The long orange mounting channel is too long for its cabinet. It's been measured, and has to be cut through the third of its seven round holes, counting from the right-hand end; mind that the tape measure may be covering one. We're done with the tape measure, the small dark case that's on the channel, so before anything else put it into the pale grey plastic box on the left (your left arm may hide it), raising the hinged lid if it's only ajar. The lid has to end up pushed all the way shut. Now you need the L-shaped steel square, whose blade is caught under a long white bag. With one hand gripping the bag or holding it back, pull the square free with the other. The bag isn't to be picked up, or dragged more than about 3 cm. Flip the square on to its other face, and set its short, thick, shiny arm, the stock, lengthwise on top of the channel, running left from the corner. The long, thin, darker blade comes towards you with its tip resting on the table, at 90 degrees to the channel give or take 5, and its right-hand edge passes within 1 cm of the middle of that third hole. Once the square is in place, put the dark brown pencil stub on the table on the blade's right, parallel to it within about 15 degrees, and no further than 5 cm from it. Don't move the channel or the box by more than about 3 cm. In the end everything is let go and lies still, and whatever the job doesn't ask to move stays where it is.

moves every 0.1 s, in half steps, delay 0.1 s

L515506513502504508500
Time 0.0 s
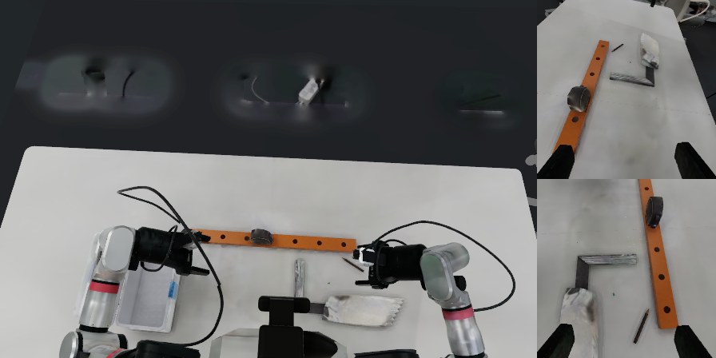C565 R566790319437576514515494599086e613756248 L460785326583556496505487401087e402755265

L529514525505506518500
L557524551510514536495e504466582
L578534570512520547495e522454619
L586540582517524557494
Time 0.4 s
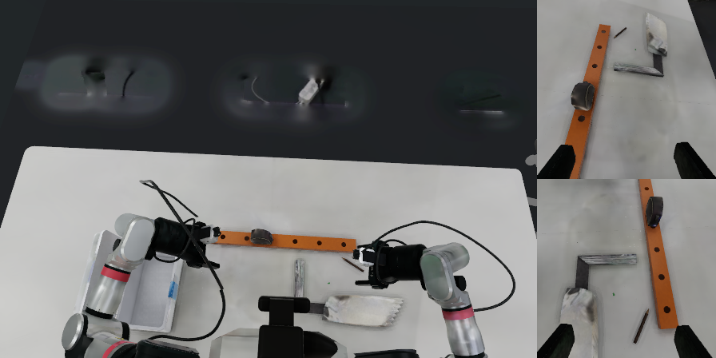C565 R566790319437576514515494599086e613756248 L468790333571570494500491400084e405753275

L590546586517524559500
L590552578515524551495
L583560568512522543500e617462598
L558552539507514530500e579466562
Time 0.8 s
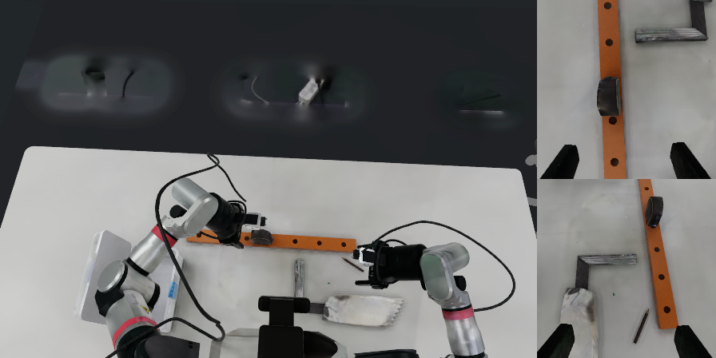C565 R566790319437576514515494599086e613756248 L484802349538592493487498401078e422747299

L535538524507508518500
L514522509502502506500
L508506502
hold
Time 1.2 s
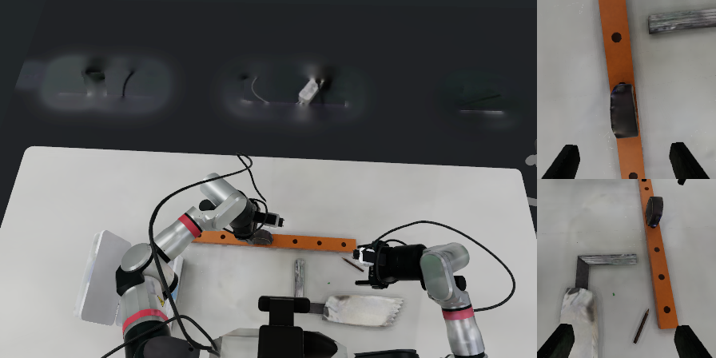C565 R566790319437576514515494599086e613756248 L490809353527596495482500402077e433744307

hold
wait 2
L504514500500496500500
L506530500500492500500
L510556496500490500493
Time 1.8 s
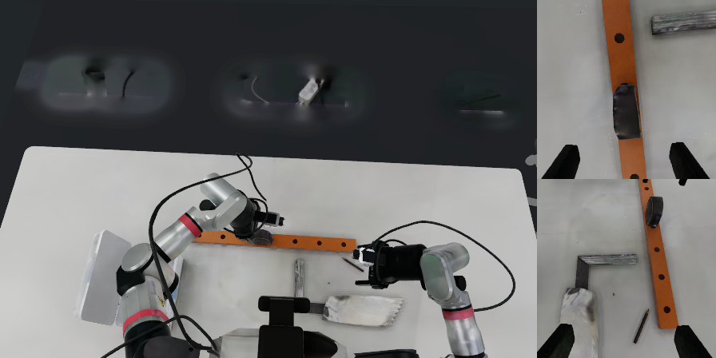C565 R566790319437576514515494599086e613756248 L491810353527596496484500401077e433744306

L514572493500488500493e516516493
L514564491498492502490e518510497
L510550494500496502493
L510530498500498500494
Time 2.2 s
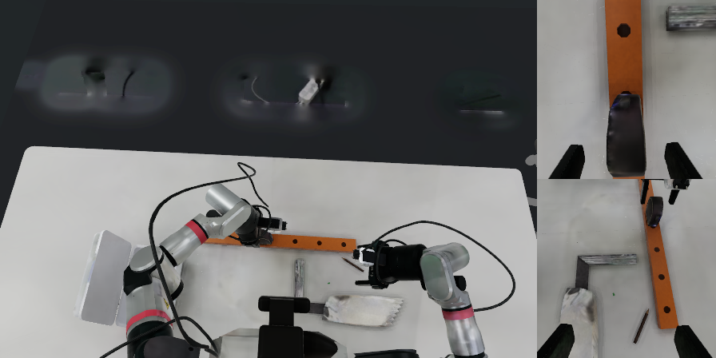C565 R566790319437576514515494599086e613756248 L493822353528596498491500400067e436747305

L504520496
L502508498500500500460
L502504498500502500460
L500502498500502500460
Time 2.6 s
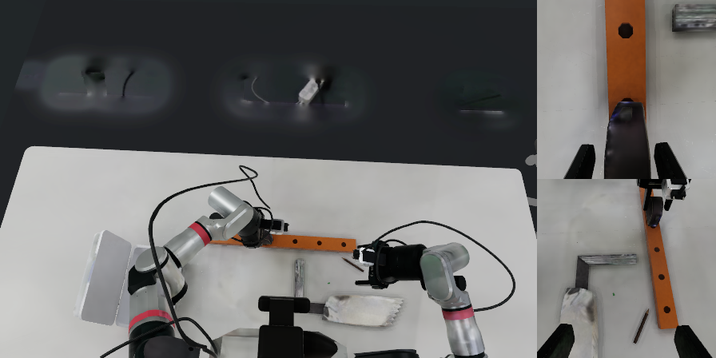C565 R566790319437576514515494599086e613756248 L494825353528596498491500400041e439748305

L498502498500500502469
L498502500500500502471
L498502500500500500471
L498502498500500500471
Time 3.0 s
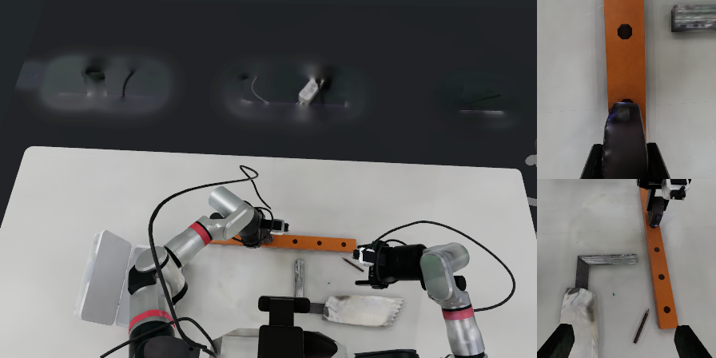C565 R566790319437576514515494599086e613756248 L495825353528596498491500400030e439748305

hold
hold
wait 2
L494486496
L490470494
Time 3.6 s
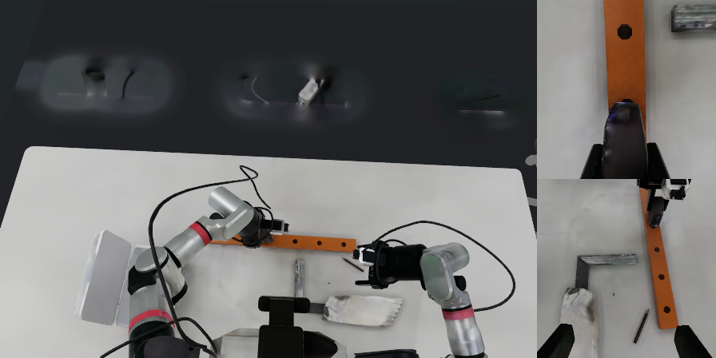C565 R566790319437576514515494599086e613756248 L494825352528596498491500400030e437748305

L474438491502506500490
L461414486502514500490
L437410477504532502490
L424414470506546502490e416432500
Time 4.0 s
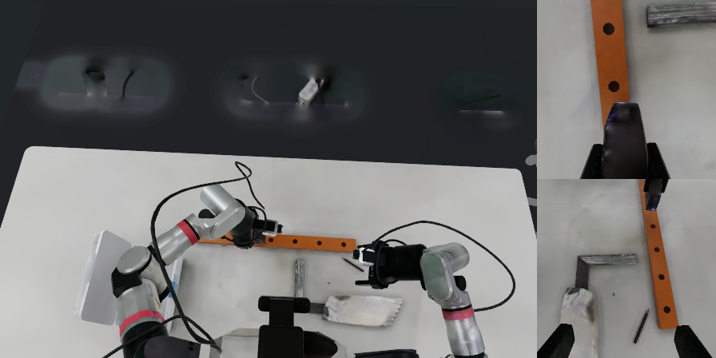C565 R566790319437576514515494599086e613756248 L488813349526596495482500402030e428743305

L410430462506556504490e414424494
L402440463506564506490
L398452457506566506490
L398458455506564504490
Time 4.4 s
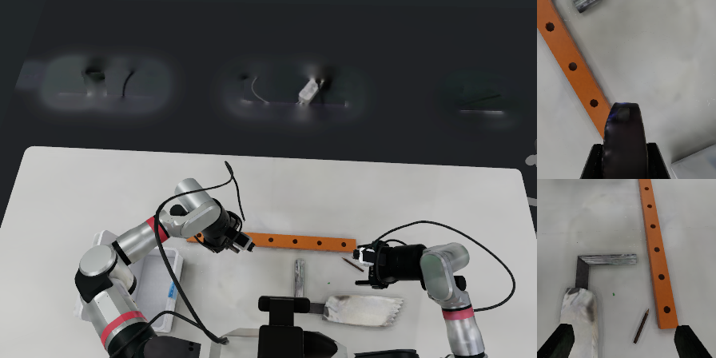C565 R566790319437576514515494599086e613756248 L470800340521597489442503418030e411731302

L394466453506564506490e432426463
L394470453506566506490e438420461
L392474455506566506490
L394478453506564504490
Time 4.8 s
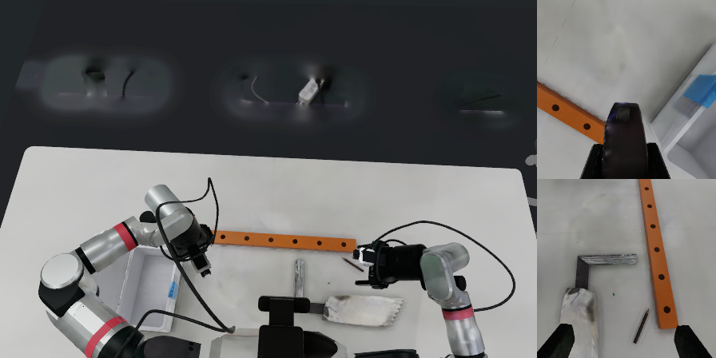C565 R566790319437576514515494599086e613756248 L448793330511598485410503456030e398718294

L389486449504562506490
L389488449504560506490
L396492453504546504490
L400496455502532504490
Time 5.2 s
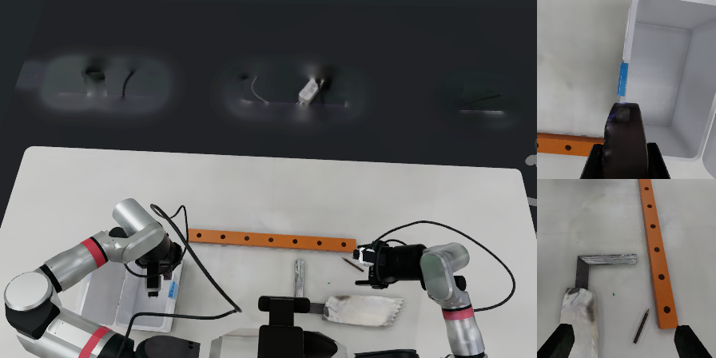C565 R566790319437576514515494599086e613756248 L426791320501599486400501500030e389706282

L426498464500516502490
L451498474
L479498489
L492498496
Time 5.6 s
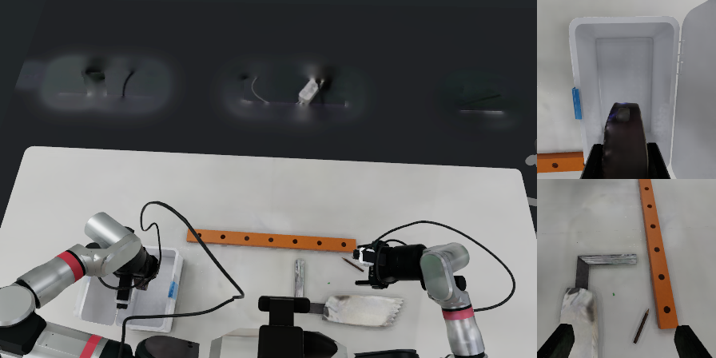C565 R566790319437576514515494599086e613756248 L413791314499599486401500511030e387696274

hold
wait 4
L502514506504500500490
L502530510508500500490
L505560512512500499490
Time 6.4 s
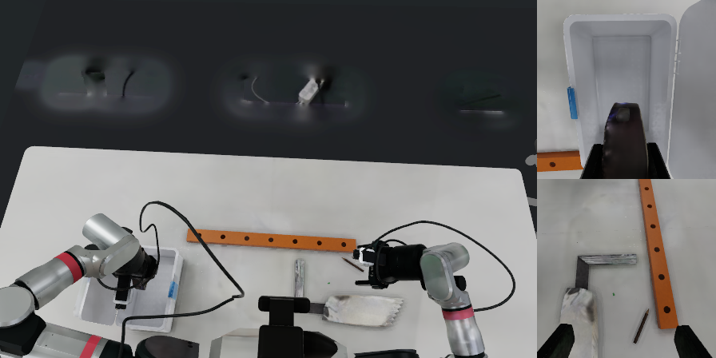C565 R566790319437576514515494599086e613756248 L412792315499599489401500511030e386697274

L505582514518498499490
L504592510514498497490
L502594506508498498490
L502584504
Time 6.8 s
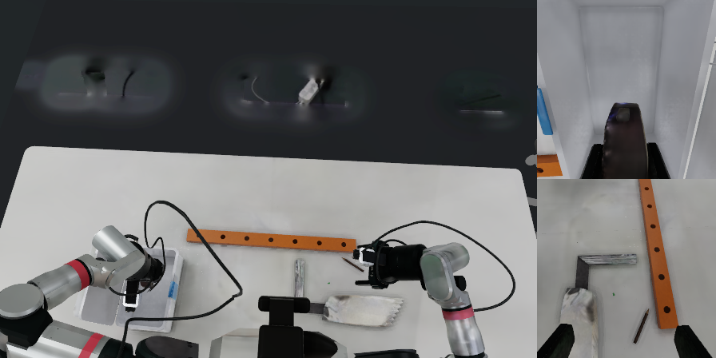C565 R566790319437576514515494599086e613756248 L413808318500600500400500510030e386705275

L504574500
L502556500
L504544498
L502526500
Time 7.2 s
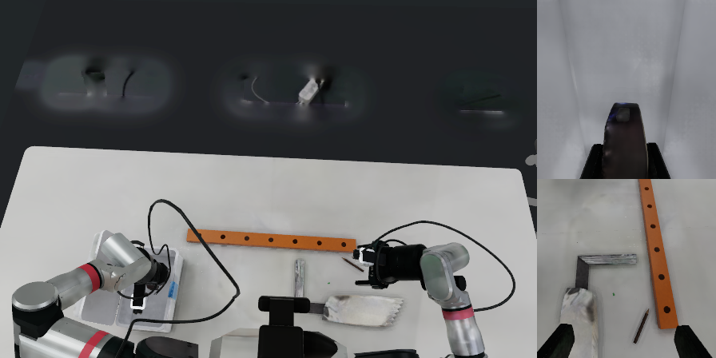C565 R566790319437576514515494599086e613756248 L413821318500600500400500509030e387715278

L502516500
L500508500
L502506500
L500502500
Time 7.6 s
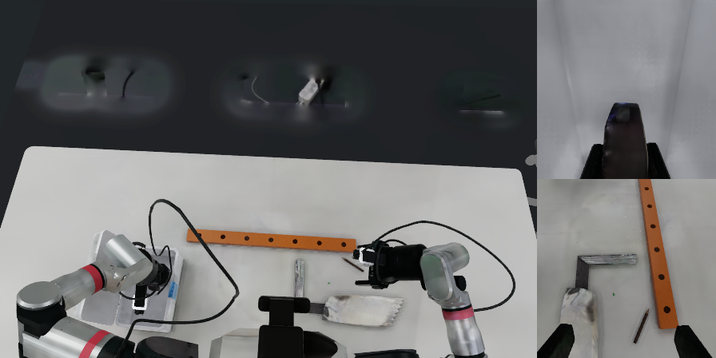C565 R566790319437576514515494599086e613756248 L413824318500600500400500509030e388717278

hold
L500504500
L500508500
L502506500
L502506498
L500508498
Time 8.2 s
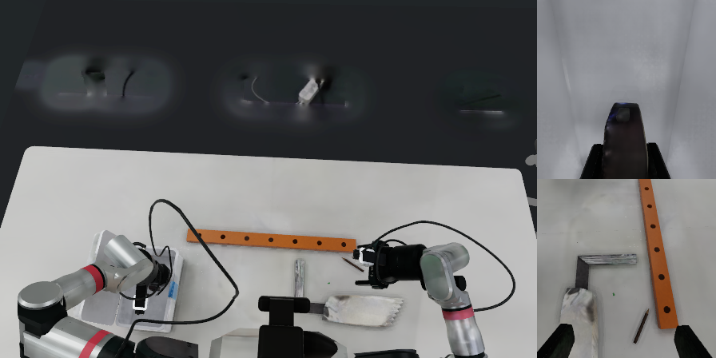C565 R566790319437576514515494599086e613756248 L413825318500600500400500509030e388718278

L500510498
L502508500
L502506500
L500506500
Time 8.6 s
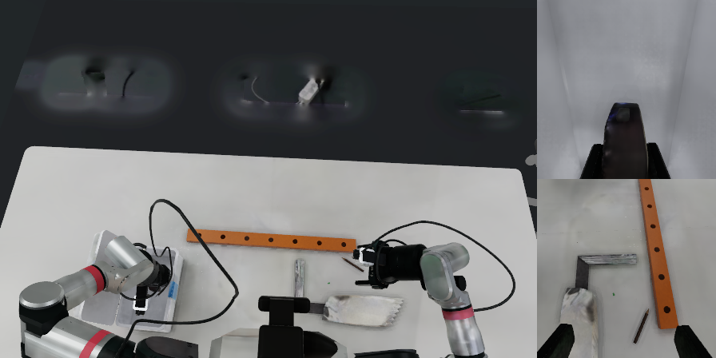C565 R566790319437576514515494599086e613756248 L413826318500600500400500509030e388719278

L500508500
L502508500
L502508498
L500506500
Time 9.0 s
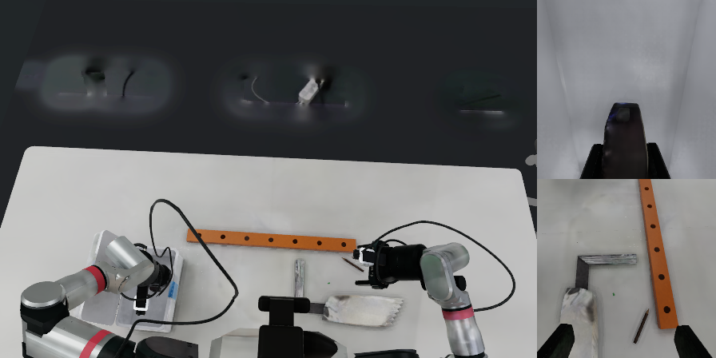C565 R566790319437576514515494599086e613756248 L413827318500600500400500509030e388720278

L500506500
L502508500
L500500500
L500500500
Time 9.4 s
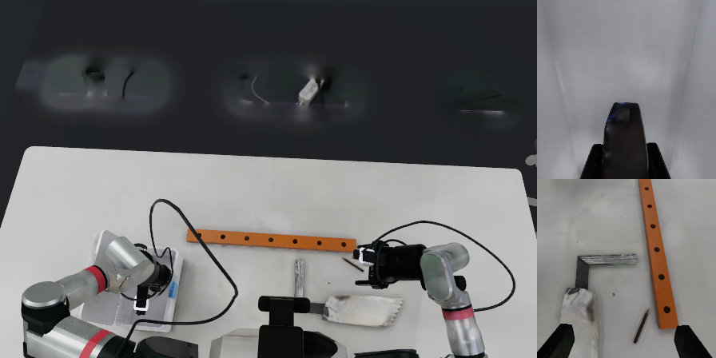C565 R566790319437576514515494599086e613756248 L413828319500600501400500509030e389720279

hold
hold
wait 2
L500500500500500500519
L500500500500500500519
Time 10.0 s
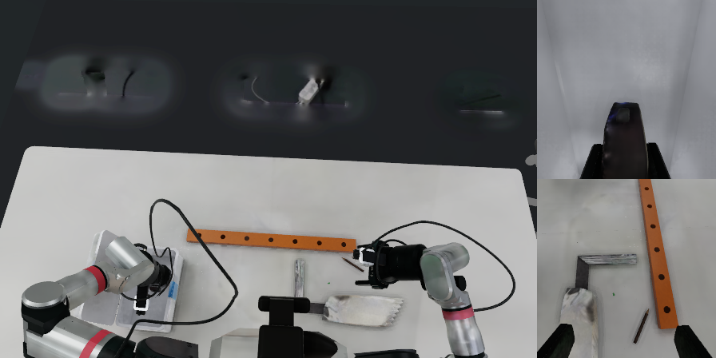C565 R566790319437576514515494599086e613756248 L413828318500600500400500509031e389720279

L500500500500500500516
hold
hold
hold
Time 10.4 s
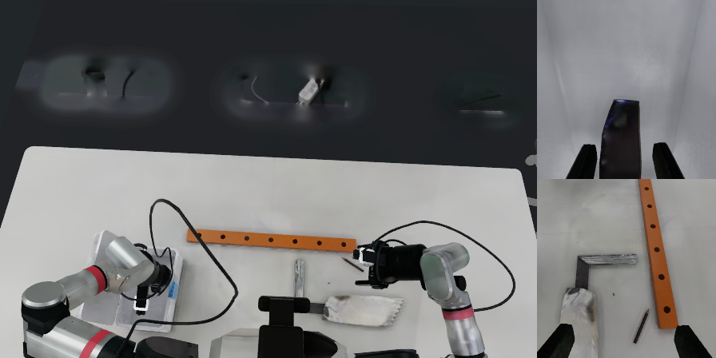C565 R566790319437576514515494599086e613756248 L413828318500600500400500509047e388719278

hold
L500480500
L500458500
L500416502
L500384502
L498368506502500502495
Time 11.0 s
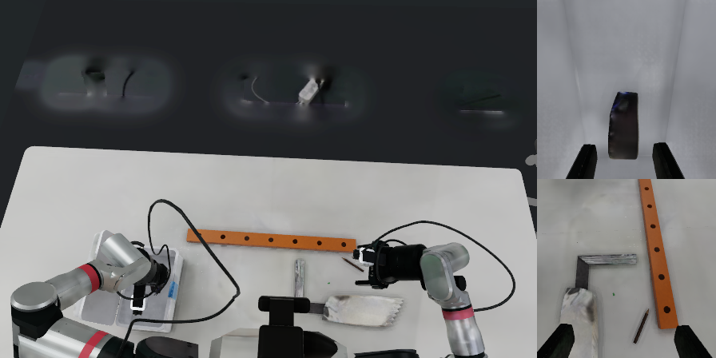C565 R566790319437576514515494599086e613756248 L413813317500600499400500509047e387709276

L496368504502500502495
L492368500502500500482
L484368499502500500484
L464374494502500502475
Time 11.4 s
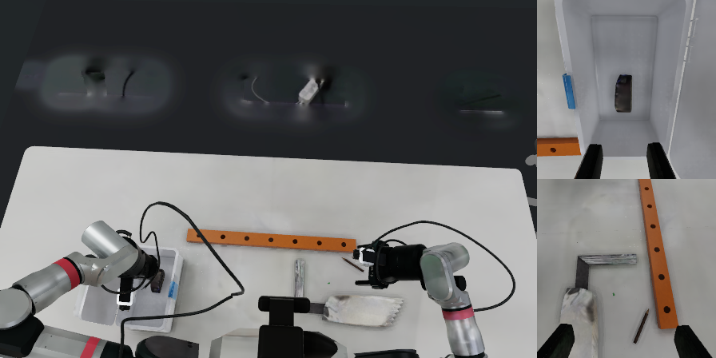C565 R566790319437576514515494599086e613756248 L413790317501600499400501509033e387691270

L449382486502500502482
L419408486502500502484
L395432489502498502493
L377466492500496502492e515468479
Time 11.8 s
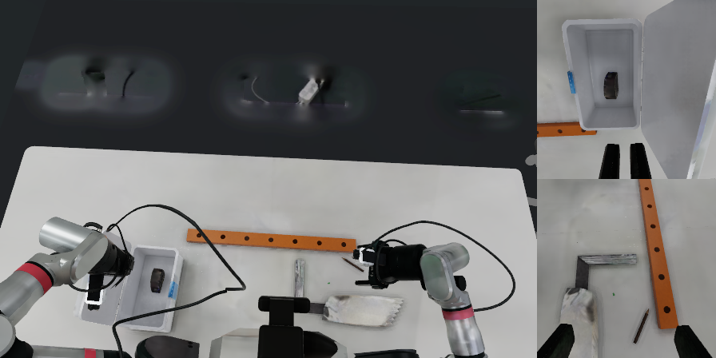C565 R566790319437576514515494599086e613756248 L400769314501600500401501511005e390675260

L372488496e504492498
L380524494
L396550493
L445582491
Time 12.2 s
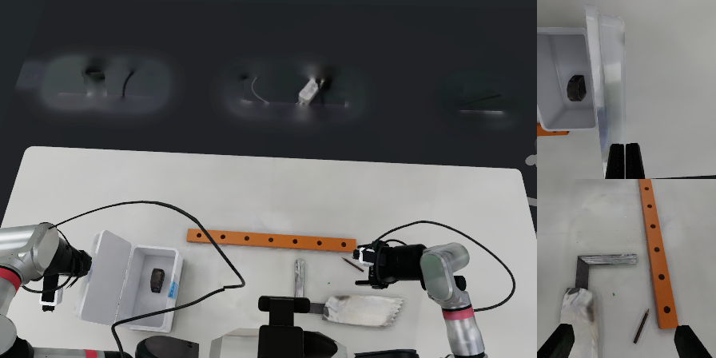C565 R566790319437576514515494599086e613756248 L376769314500600500401500510000e391674259

L483596489
L537566486
L567528485
L590498492
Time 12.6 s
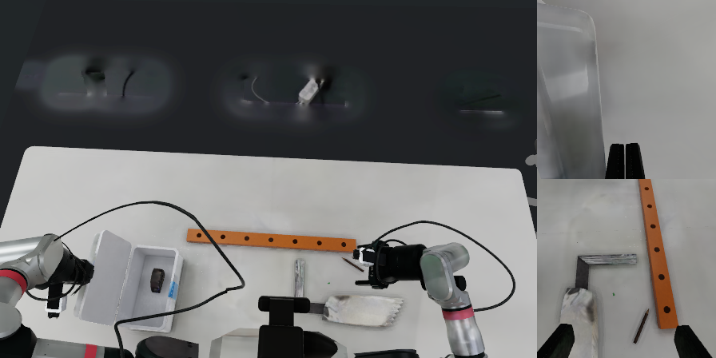C565 R566790319437576514515494599086e613756248 L378783311500600500400500508000e389680263

L598486491
L602494491
L602506491
L598526491
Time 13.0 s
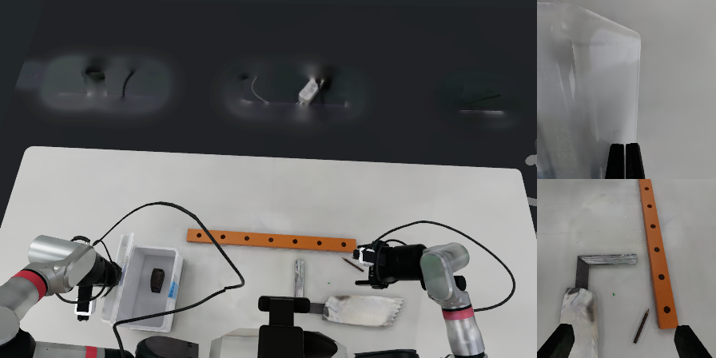C565 R566790319437576514515494599086e613756248 L395782310499600500400499508000e389678262

L596542491
L584554490
L572560490
L550554494
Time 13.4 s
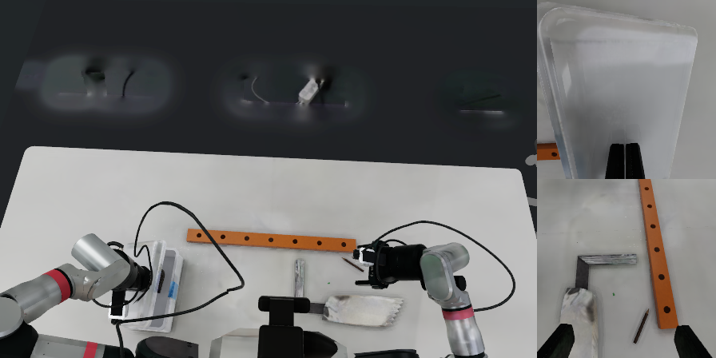C565 R566790319437576514515494599086e613756248 L412791309499600500400499508000e387685267

L538546494
L522530495
L514518495
L506508498
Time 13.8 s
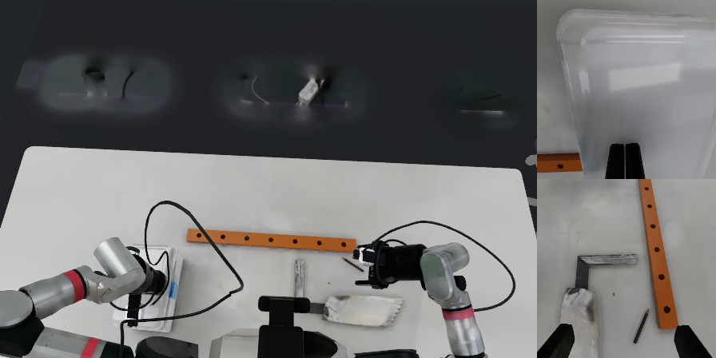C565 R566790319437576514515494599086e613756248 L418798308500600500400500509000e386694270

L502504498
hold
hold
L500504498
L500508498
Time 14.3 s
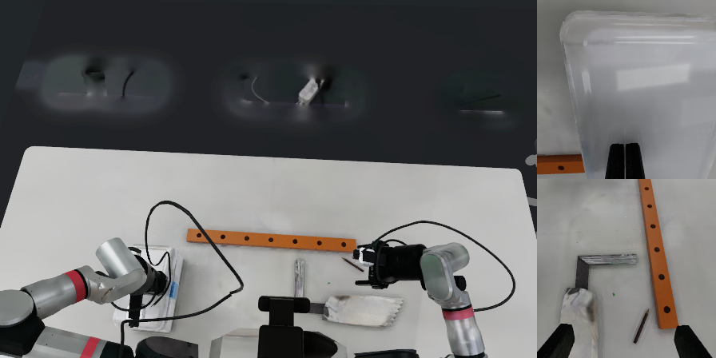C565 R566790319437576514515494599086e613756248 L418799308500600500400500509000e386695271

L500506500
L500506500
L500506500
L502506500
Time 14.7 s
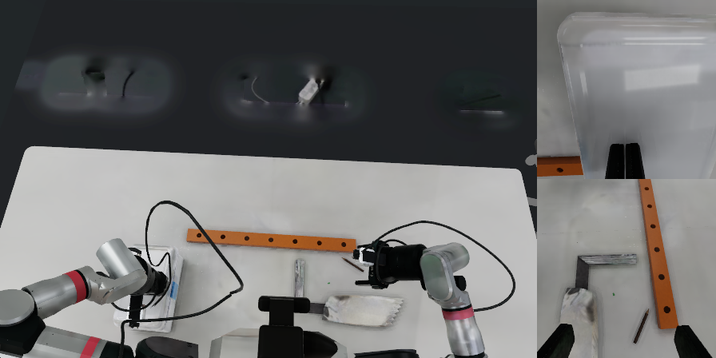C565 R566790319437576514515494599086e613756248 L418800308500600500400500509000e386695271

L502506500
L500508500
L500506500
L500506500
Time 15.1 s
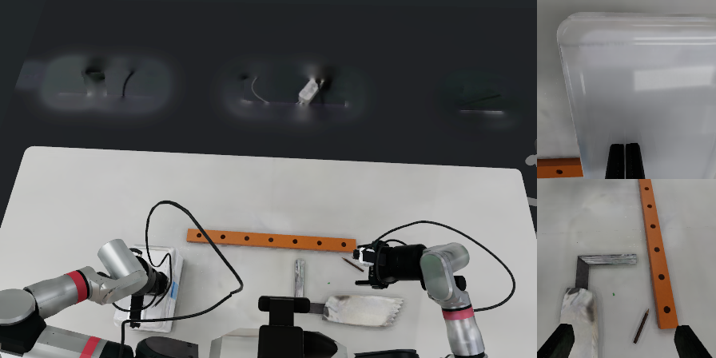C565 R566790319437576514515494599086e613756248 L418801308500600500400500509000e386696271

L500506500
L500506500
L500506500
L500500500
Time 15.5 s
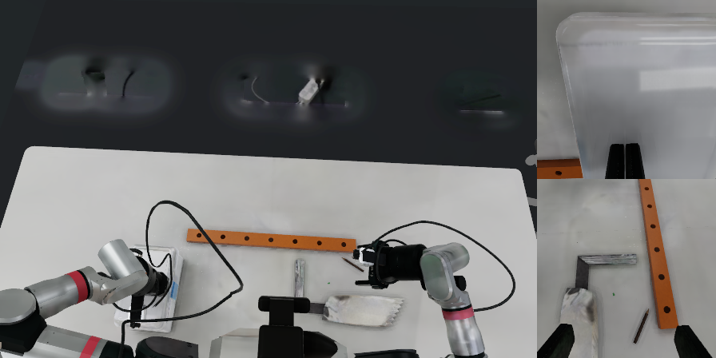C565 R566790319437576514515494599086e613756248 L418802308500600500400500509000e386697271

hold
L500498500
L500496500
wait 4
R508506494500500498500 L514484501
R515514487498500494500 L526470503
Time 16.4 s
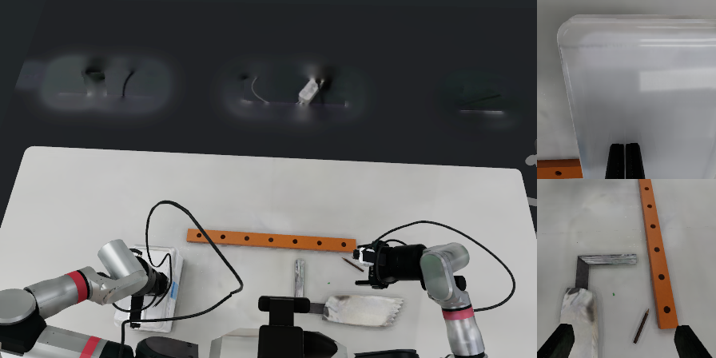C565 R566790319437576514515494599086e614755247 L419801307500600499400500509000e386697272

R531526474497500488491e531464474 L563458509500500500514
R540536464497498484491e538450468 L591452512500500500505
R548546452493496480486 L625472516502502498506
R548546452493498480491 L635492517
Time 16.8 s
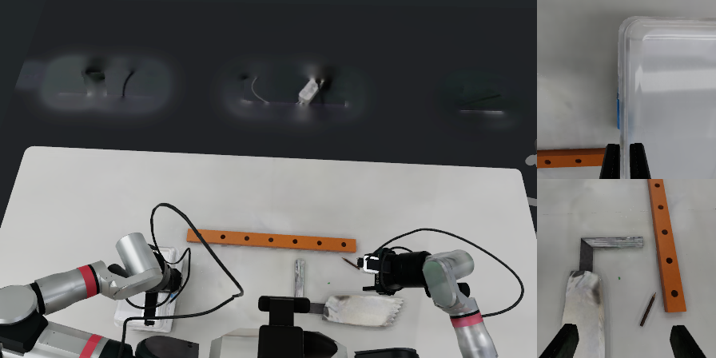C565 R572796314444582512514494599077e618749243 L432794308499600499400499508005e388701276

R550546454493498480487e525456469 L645512519502504496514
R552544453495498480491e529446473 L645522519504504496512
R552548451493498478487 L641534515502504498519
R548550452493498480491 L639538513500504498513
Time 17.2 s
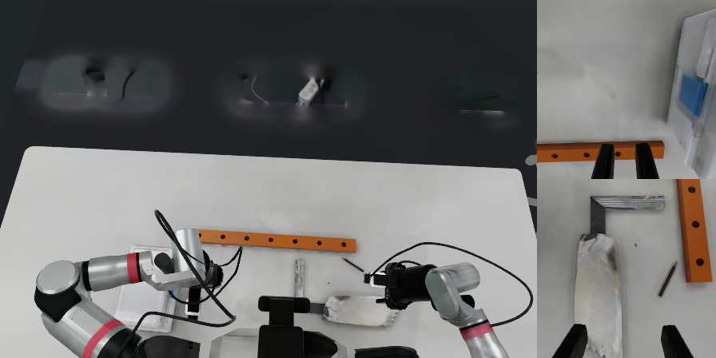C565 R583805305456589509512496599061e622742237 L459797312499600500400499508020e399723293

R544552456495498480487e511470483 L637542513500502500519e622554576
R542554458493498480491e511470489 L637544511500502500513e627536568
R536560462493498482488 L633544516502502500519
R531564470495498486492 L633548514502502500513
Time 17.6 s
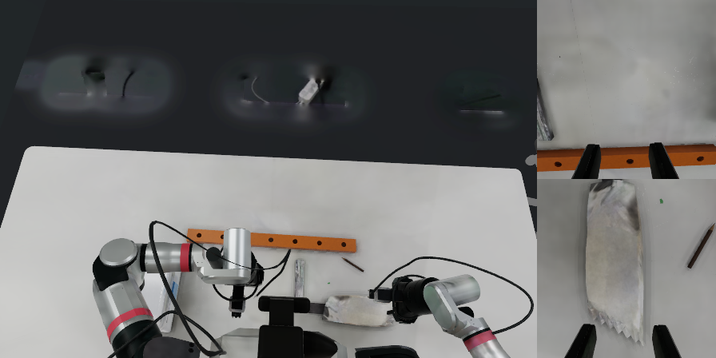C565 R592815297469595505510499599046e624738233 L486806314500600500400500509043e423735307

R519556479498498492491 L629554510500502500513
R509542488498500496495 L627558510500500500507e633510516
R502522496 L617564510500500500505e628502506
R500508500 L607566513
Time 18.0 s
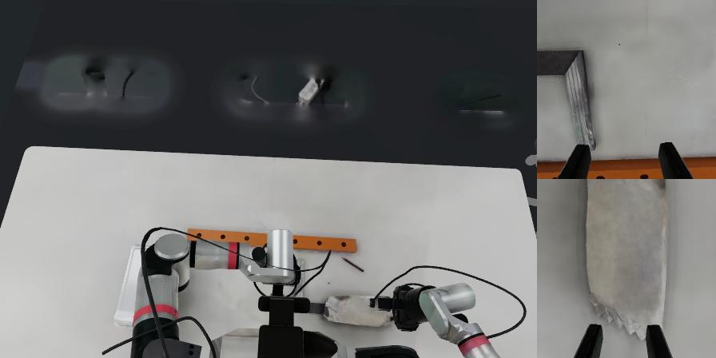C565 R595825293474597502509500600037e622741232 L512817317500600500400500509058e449742310

L574554504
L550540500
L520520503e530494497
L508506498e512488503
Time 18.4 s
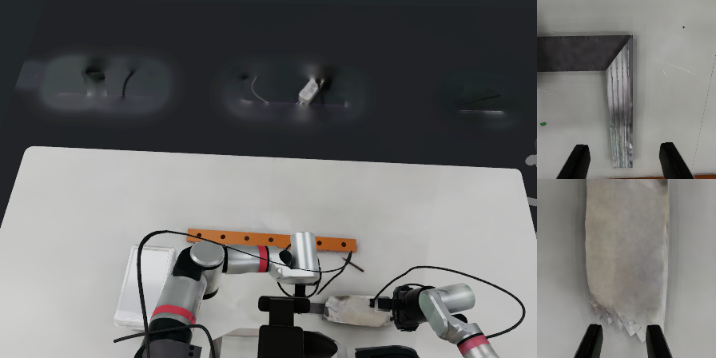C565 R595826293474597502509500600037e622741233 L526828318500600499400500509059e465744307

hold
hold
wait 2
R494510502 L498514502
R490518504500502500500 L498528504
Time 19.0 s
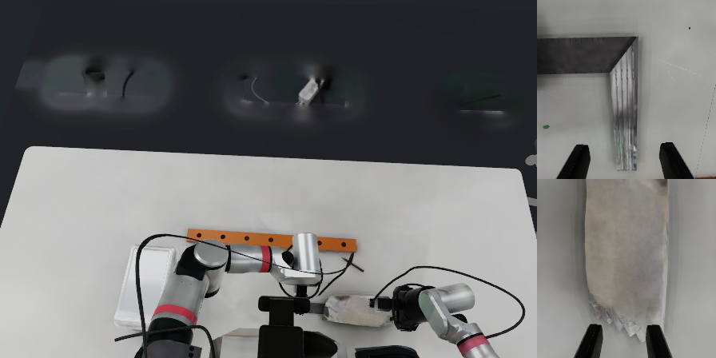C565 R595826293475597502509500600037e622741233 L526828318500600500400500509059e467743307

R490524504500504502500 L498538500500498500492
R492526504500504502500 L500540498500498500492
R496520500 L500532496500500500491
R498510500 L502520496500502500495
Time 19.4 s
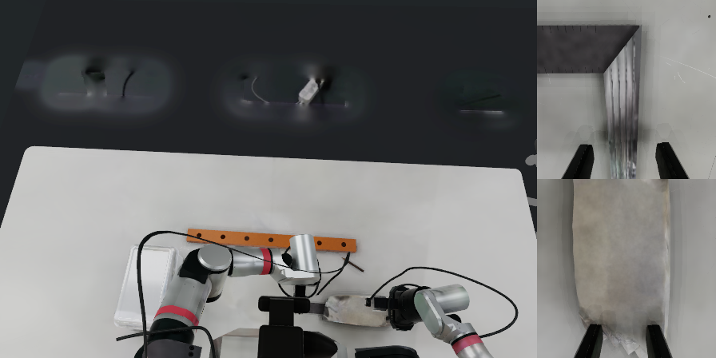C565 R594831294474596503511500599037e620745233 L526834319500600500400500507052e468745306

L502510498e506496500
L502504498
hold
hold
